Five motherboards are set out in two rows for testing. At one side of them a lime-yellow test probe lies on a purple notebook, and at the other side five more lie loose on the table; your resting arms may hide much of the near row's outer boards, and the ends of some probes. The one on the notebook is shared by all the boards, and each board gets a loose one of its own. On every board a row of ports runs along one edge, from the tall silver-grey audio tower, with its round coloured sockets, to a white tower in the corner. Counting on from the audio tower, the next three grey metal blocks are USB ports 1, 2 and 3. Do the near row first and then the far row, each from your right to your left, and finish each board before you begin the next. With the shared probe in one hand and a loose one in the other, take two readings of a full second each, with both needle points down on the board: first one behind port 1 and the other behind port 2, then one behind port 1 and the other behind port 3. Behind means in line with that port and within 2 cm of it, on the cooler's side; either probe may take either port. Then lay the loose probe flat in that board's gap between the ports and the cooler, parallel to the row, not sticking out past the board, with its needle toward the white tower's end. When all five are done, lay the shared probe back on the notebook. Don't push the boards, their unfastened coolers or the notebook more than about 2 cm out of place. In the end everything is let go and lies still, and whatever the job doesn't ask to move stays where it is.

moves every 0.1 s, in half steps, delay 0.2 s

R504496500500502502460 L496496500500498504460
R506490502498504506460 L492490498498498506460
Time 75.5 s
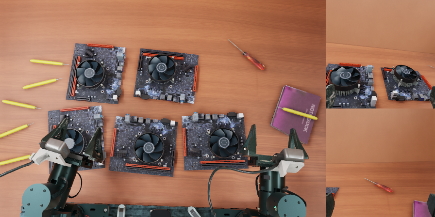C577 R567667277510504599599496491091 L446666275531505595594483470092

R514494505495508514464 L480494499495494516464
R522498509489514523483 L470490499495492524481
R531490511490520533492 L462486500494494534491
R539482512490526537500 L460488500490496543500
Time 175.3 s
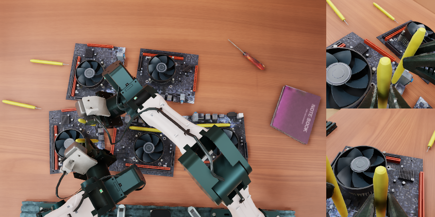C577 R442696283419550469463499593010 L444690266459544580579473556010

R488416509515498517491 L487458511523498515491
R488418507513496517491 L485458511525498515491
R488424505513496517491 L485456511525496515491
R490434506511496513491 L483450511523496517491
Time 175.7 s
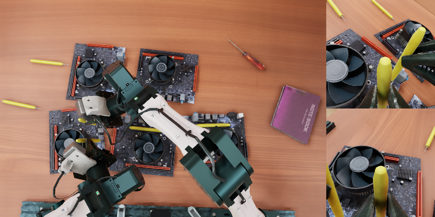C577 R442694283419551470464497593010 L444690266461545580578470555010

R492450508506496510491 L487444511523496513491
R509462512502498504491 L491436512517500511491
R525466515 L499430516510502507491
R543468522500500502491 L501438518498506506491
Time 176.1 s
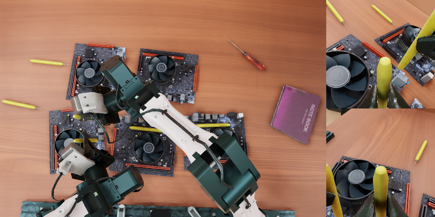C577 R441686285417548472464491593010 L443688266460543581579471555010

R560466535502502502491 L499456516484510507491
R570474541502502502491 L499474514472514509491
R572480538502500502491 L501486514464520510491
R572488536502498504491 L503492514460522510491
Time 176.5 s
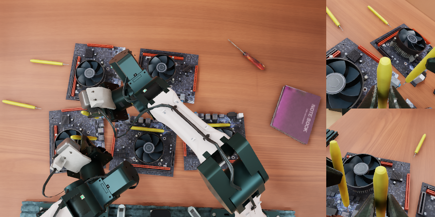C577 R449683287418550473466496594010 L443682268464549579579472554010

R570490537502498506491 L505496514458524508491
R568500537500500506491 L507496514458526508491
R566510537496500504491 L507496514458526506491
R545510526498498506491 L507494512472520505491
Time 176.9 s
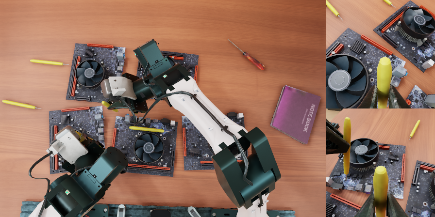C577 R463684293419552473470502595010 L443682269470566569584484552010

R545508528498498508491 L505496514470520505491
R554510529494498506491 L501496514468518506491
R566512535494500508491 L501494518464520504491
R572516544496504510491 L503496518462522504491
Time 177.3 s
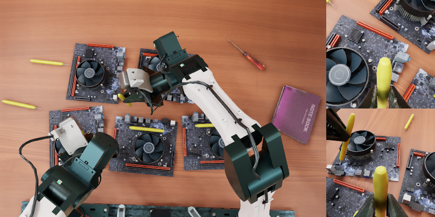C577 R473683296418551474472505596010 L444684270478580555589494545010

R572526542493504510491 L503498518460524502491
R570528539491504510491 L503496520460524502491
R568526539493504512491 L503498520462524502491
R570524541495504512491 L503498520462524502491
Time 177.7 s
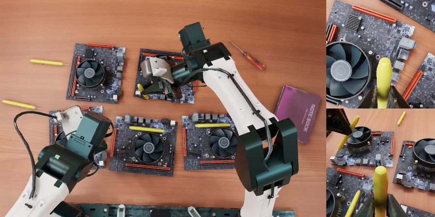C577 R486681302416549476477508597010 L444685272483592534593504536010

R570524543495506514491 L499498520462524502491
R570524543497508516491 L497500520462522502491
R564526539497508516491 L497504522462522502491
R558524533497506514491 L495506522462522502491
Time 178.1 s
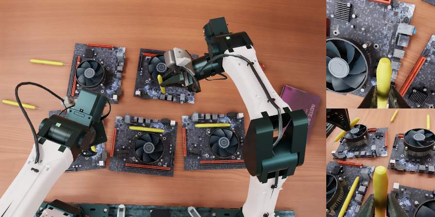C577 R498681308413545479482512598010 L445686273488599510597509524010

R539512524501504514491 L493518520464518504491
R525502519505502512491 L489528519468514506491
R513500511502500510491 L487524517480510507491
R504506510500500508491 L485520515488506509491
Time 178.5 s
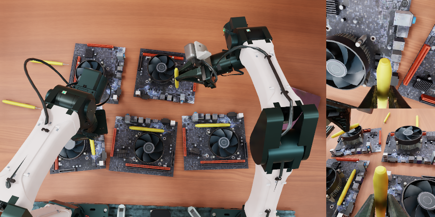C577 R507681312411541483486512598010 L446689275490599487599512512010

R502514508500500508491 L483516513492504508491
R502518508498500506491 L481516513493502510491
R502518508496502506491 L481516511493502510491
R502518508496502506491 L481514513495502512491
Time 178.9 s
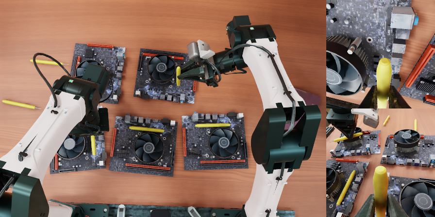C577 R508679312410540483486509599010 L446694276490597477599512508010

R502518506494502506491 L483510513499500512491
R502520506494500504491 L481510513499500512491
R500520504 L481512513499500512491
R500514502 L481510513499500512491
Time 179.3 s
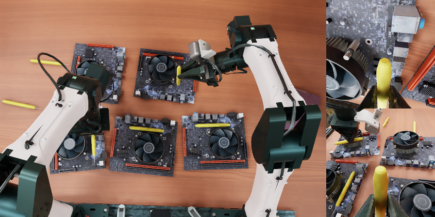C577 R508679313409539484486509599010 L446697276489596473599513507010

L481504515500500510491
R500494500 L483500517504500510491
R500496500 L483500517504500510491
L483500515504502510491
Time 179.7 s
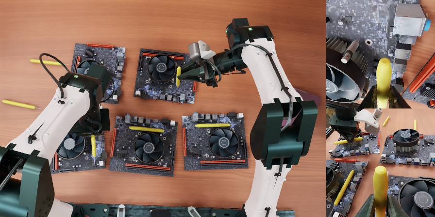C577 R508682313409538483486511598010 L446698276489595471599514507010

L483500515504502510491
L487500513502502510491
L487500511502502508491
L490500506502500506491
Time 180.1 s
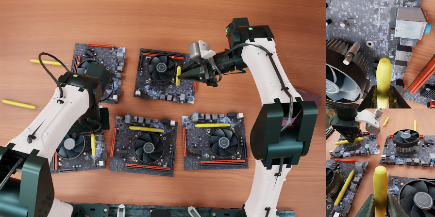C577 R508681313409538483486511598010 L445698276488595471599515507010

L494500502
hold
hold
hold
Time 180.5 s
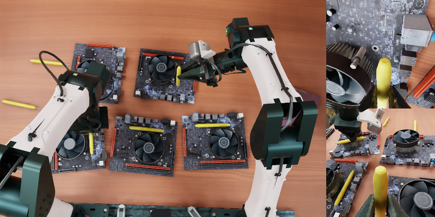C577 R508681313409538483486511598010 L444698277485595472598517507010

hold
L500504498498500500491
L498508496496500500491
L496520494492498502491
L494530490488498503491
L494536490486496505491
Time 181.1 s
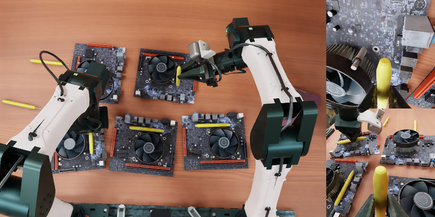C577 R508681313409538483486511598010 L444699277485595471598518507010

L494532490486496503491
L494528492490498502491
L496516496494498502491
L498514496
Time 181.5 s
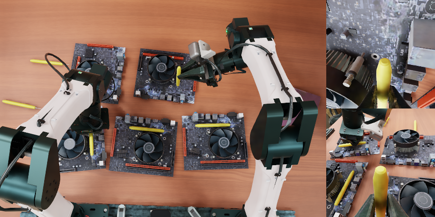C577 R508681313409538483486511598010 L443704277483592465598520506010

L498516498
L498518498496498500491
L498516494494498500491
L498512496
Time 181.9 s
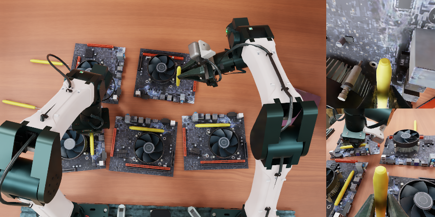C577 R508681313409538483486511598010 L442706277483592464598521507010

L500512500
L500508502
L500504500
hold
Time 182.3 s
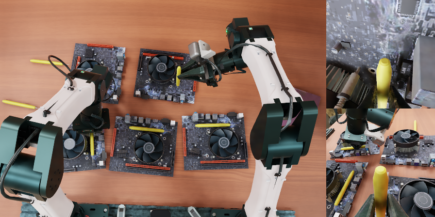C577 R508681313409538483486511598010 L442708277483591462597521507010

hold
L500502500500498500514
L500502500500498500508
L502502500500498500505
hold
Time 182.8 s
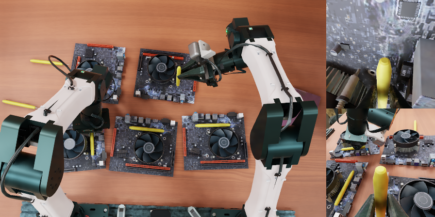C577 R508681313409538483486511598010 L442709277483591462597521507015

hold
hold
hold
L502490502504500498500
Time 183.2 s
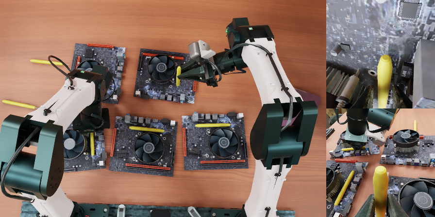C577 R508681313409538483486511598010 L442709277483591462597521507018

L504480506508502498500
L504464506512502495500
L506448508516502495500
L496428508520498493500
L488416509518492493500
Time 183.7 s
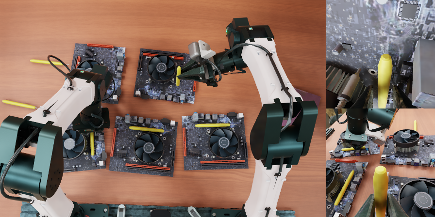C577 R508681313409538483486511598010 L442707278483592464597521508018

L467420516518482491500
L453428524517472489500
L439456523509464490500
L435476523505462488500
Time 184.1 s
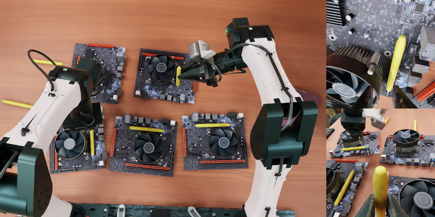C577 R508681313409538483486511598010 L438696279488595470597518517018

L433488523505460488500
L433494523503460488500
L433498523503460486516
L433496523505458486516
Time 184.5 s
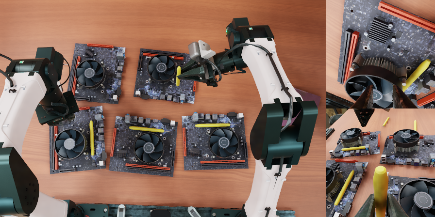C577 R508681313409538483486511598010 L425692284498597474591513540018

L435494525505458486508
L437494525505458486500
L437496529507458488500
L435496527507456488500
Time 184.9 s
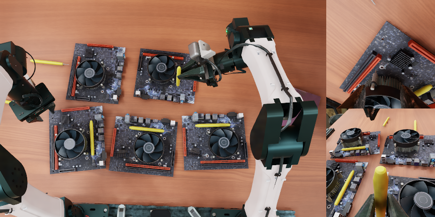C577 R508681313409538483486511598010 L410692288509597478578507562033

L435494529507454488500
L433494529507454486500
L435494531509454486500
L439496529509456488500
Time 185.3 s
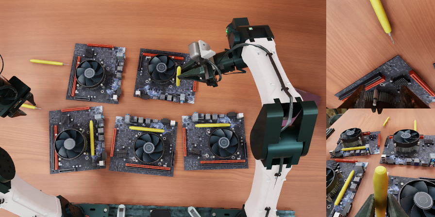C577 R508681313409538483486511598010 L397692293517598486561501579033

L463496522507470490500
L473500517505474490500
L477502517503476488500
L473504517504476490500
